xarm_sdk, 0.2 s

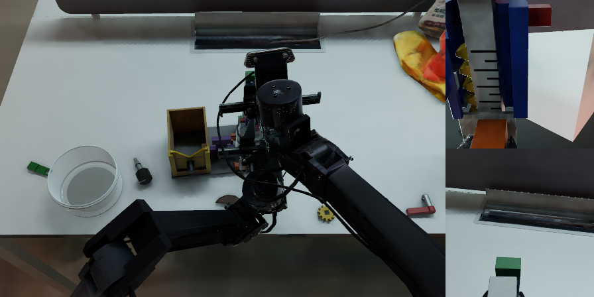R 480 -43 287, 93 19 -33, 19 -98 -1, 14. L 459 -43 216, 98 16 14, -16 99 1, 16. Camera -4 -5 852, 51 4 -86, 6 -100 0
right.set_servo_cartesian([480.2, -42.7, 287.0, -177.6, -70.6, 8.9])
right.set_gripper_position(134)
left.set_servo_cartesian([458.8, -43.2, 216.3, 3.5, 81.7, 12.6])
left.set_gripper_position(153)

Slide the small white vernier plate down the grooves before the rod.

right.set_servo_cartesian([480.3, -42.9, 287.0, -177.7, -70.6, 8.8])
right.set_gripper_position(0)
left.set_servo_cartesian([459.0, -42.1, 212.2, 3.2, 81.6, 12.7])
left.set_gripper_position(0)
